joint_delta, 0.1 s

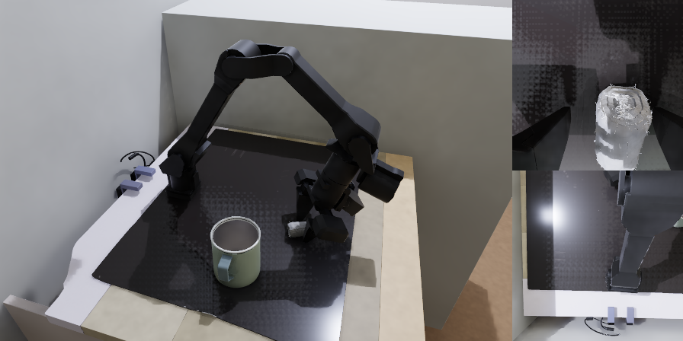R joints -4 122 83 -71 10 -28, 304 -51 18, -34 -14 -93, 43 -90 -2, 54. Camera 374 -613 566, -24 78 -58, 95 30 0

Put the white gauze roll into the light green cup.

R497504511493501497496
